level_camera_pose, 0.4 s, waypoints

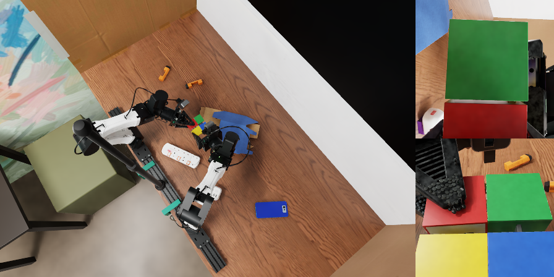R -16 1145 405, -61 31 73, 79 13 60, 72. L -64 1134 430, 90 27 -34, 25 -96 -9, 36. Camera 1349, 1 95 31, 100 -1 0
R496786351439531573579513560072 L484784358590527466525404491036

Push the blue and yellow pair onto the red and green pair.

R493784351437529572577510563031 L483784353587526458525404493000
